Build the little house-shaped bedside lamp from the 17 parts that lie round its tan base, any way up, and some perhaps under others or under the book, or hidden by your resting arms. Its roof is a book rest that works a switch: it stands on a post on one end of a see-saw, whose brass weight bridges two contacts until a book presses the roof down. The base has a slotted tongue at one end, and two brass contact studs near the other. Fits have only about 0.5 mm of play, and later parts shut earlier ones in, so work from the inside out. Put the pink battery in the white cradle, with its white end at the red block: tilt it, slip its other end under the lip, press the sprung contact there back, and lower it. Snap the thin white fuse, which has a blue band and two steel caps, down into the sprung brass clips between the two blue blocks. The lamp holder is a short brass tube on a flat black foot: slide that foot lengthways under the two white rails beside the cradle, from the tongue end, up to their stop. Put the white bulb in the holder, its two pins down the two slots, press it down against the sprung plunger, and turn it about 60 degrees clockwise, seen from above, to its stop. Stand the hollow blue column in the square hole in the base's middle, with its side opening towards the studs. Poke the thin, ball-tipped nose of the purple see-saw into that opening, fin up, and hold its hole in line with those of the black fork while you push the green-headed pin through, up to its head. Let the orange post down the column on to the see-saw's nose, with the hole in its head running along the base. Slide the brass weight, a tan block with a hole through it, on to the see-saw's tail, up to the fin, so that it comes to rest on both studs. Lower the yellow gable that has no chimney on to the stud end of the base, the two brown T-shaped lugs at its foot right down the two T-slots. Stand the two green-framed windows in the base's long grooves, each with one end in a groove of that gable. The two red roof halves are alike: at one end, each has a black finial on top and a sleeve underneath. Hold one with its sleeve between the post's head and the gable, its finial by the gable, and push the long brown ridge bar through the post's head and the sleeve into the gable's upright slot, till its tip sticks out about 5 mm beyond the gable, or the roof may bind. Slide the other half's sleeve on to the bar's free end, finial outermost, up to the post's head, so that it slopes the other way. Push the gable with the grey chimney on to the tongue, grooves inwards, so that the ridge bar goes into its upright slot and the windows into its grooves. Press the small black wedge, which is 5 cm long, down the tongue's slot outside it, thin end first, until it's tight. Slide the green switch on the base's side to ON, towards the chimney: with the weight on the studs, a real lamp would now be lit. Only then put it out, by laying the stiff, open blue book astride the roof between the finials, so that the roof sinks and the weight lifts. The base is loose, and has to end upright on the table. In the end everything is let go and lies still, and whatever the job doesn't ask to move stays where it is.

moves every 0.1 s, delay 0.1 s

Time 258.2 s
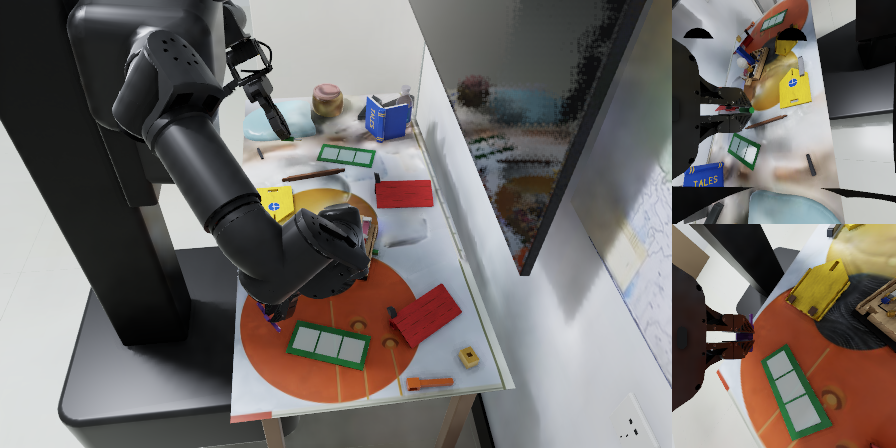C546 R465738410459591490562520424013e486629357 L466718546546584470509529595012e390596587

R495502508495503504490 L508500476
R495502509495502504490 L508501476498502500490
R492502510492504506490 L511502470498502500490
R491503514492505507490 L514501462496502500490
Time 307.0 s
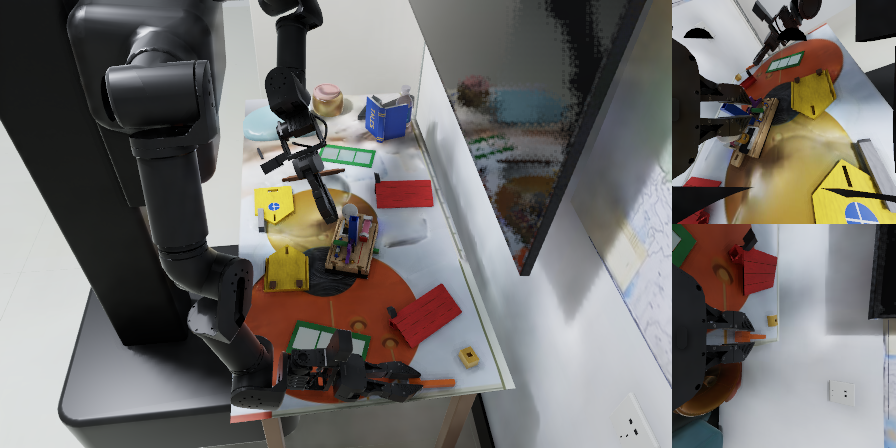C546 R547751377595529508509499400022e448667382 L499732478540575447518550585021e466629578

R500500497
R500501497
R500501497
R502499497
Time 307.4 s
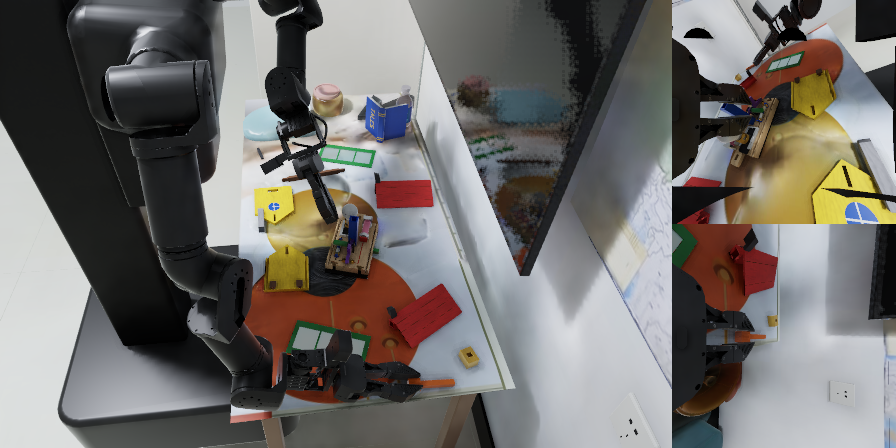C546 R546751377595529509509499400022e448667382 L499732478540575447518550585021e466629578

R503498496
R502499496
R502499496
R502498497
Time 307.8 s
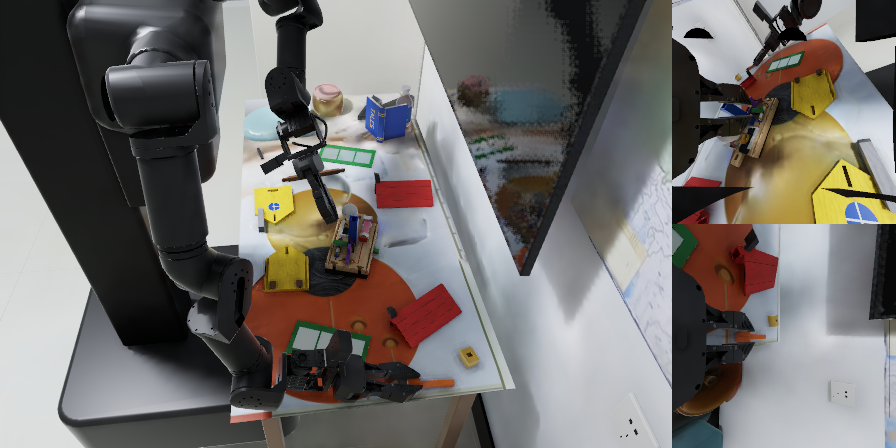C546 R546751377595529508509499400022e448667382 L499732478540575447518550585021e466629578

R502498497
R501499497
R500500497
R500500497
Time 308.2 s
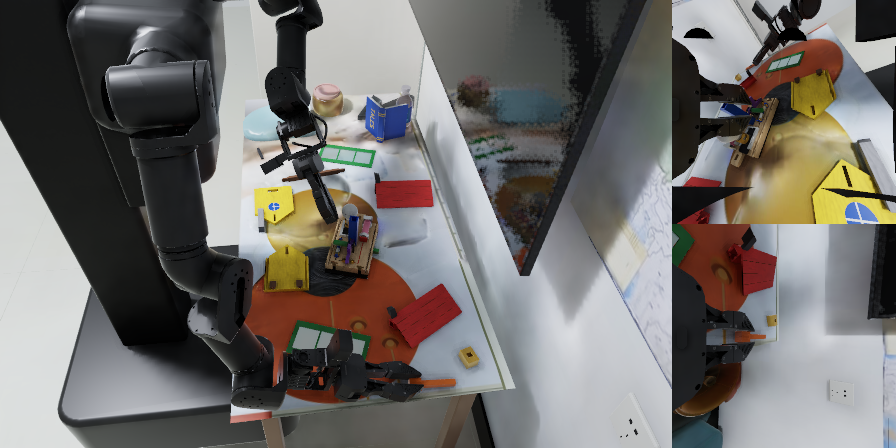C546 R547751377595529508509499400022e447666382 L499732478540575447518550585021e466628578

R500501497
R500498497 L511489500499502499500
R501494496 L522479499498505497500
R500493497 L532472499497506495500
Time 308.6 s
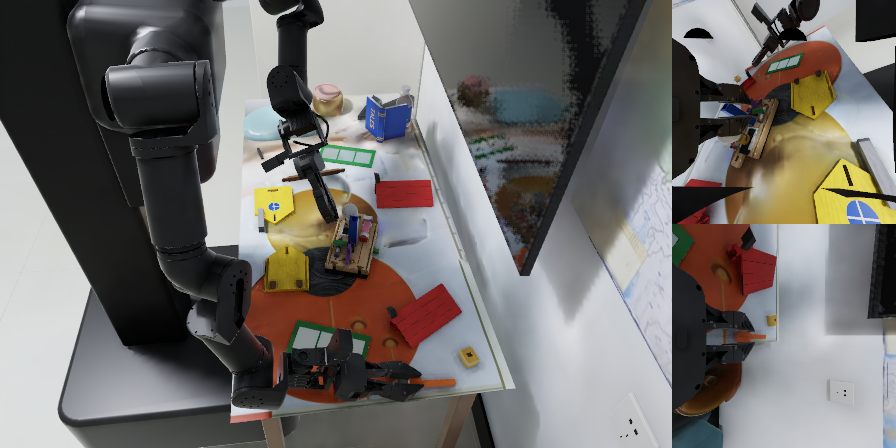C546 R547750377595529508508499400022e447666380 L501730478538575446521551584021e466627578

R500491498 L533475500496506495500
R500488499 L536478501497506495500
R500486498 L537480502497506495500
R499492498 L525486501498504496500
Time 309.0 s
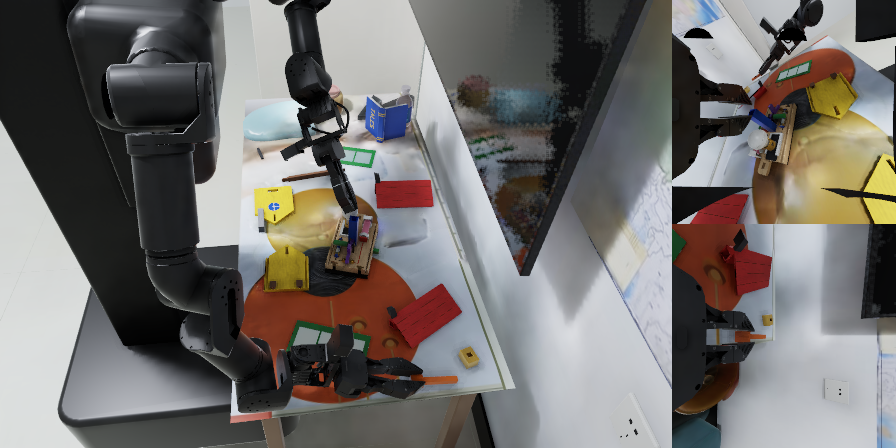C546 R547746376595529507508499400022e445662371 L513721477537569438532553578021e469621579

R499491498 L524488501498504496500
R499487498 L527485498497507496500
R501483497 L538481500497507494500
R500490498 L525487501498504496500
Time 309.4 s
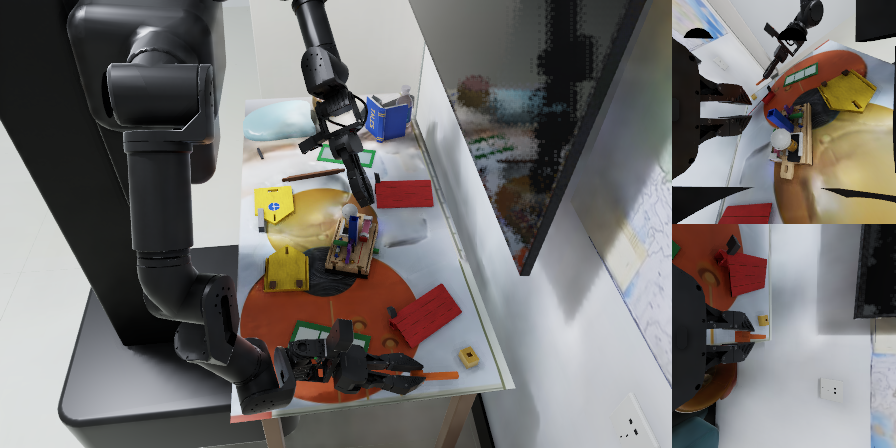C546 R547741376595529508508499400022e444658363 L523715477535564432541555573021e472617578

R498492505496496500490 L524489501498504496500
R495491511492492501490 L528487499497507496500
R496487512491491501490 L539483500496507494500e517488488
R498492506495495500490 L526489501498504496500e511491492
